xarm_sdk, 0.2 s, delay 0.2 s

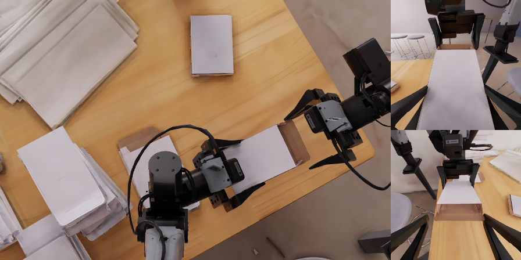R 287 -163 125, 7 86 -51, 99 -11 -3, 98. L 307 -57 87, -13 -97 -22, -99 13 0, 86. Camera 206 120 1264, 17 -11 -98, -52 -86 0
right.set_servo_cartesian([287.0, -162.7, 125.2, -176.2, -59.2, 80.5])
right.set_gripper_position(850)
left.set_servo_cartesian([307.1, -57.3, 87.3, -179.0, -77.1, -98.5])
left.set_gripper_position(746)

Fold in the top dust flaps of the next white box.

right.set_servo_cartesian([289.9, -165.6, 128.1, -178.4, -58.6, 81.8])
left.set_servo_cartesian([307.0, -52.5, 80.4, -185.1, -76.6, -91.8])
left.set_gripper_position(718)
